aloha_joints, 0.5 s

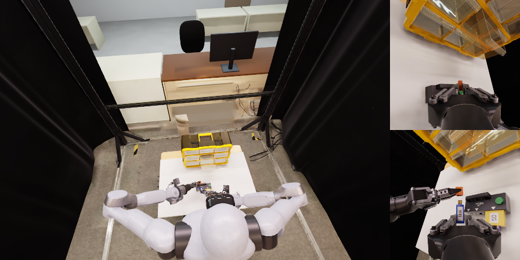R joints -11 37 -78 118 105 17 15, 346 19 99, 49 66 -57, 21 -72 -66, 19. L joints -9 -33 90 -111 -127 -10 -4, 411 32 112, 44 -68 -59, -9 -69 72, 9. Camera -80 74 1383, 63 -3 -78, -9 -100 -3
[-0.164, -0.579, 1.574, -1.941, -2.217, -0.168, -0.078, 0.10, -0.189, 0.651, -1.365, 2.052, 1.839, 0.303, 0.254, 0.22]

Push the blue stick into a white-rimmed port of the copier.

[-0.219, -0.574, 1.602, -1.918, -2.133, -0.066, -0.098, 0.00, -0.168, 0.723, -1.371, 2.084, 1.831, 0.300, 0.479, 0.07]
